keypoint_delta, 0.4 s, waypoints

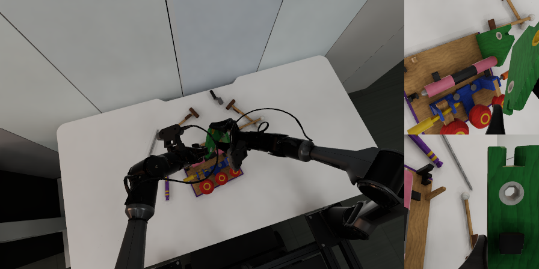R 50 709 223, -85 43 30, -24 -83 51, 83. L -11 669 160, 49 78 39, 82 -56 9, 36. Camera 916, 0 95 31, 100 0 0

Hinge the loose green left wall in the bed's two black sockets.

R499493497486460520509528478 L508493497506498495492487532
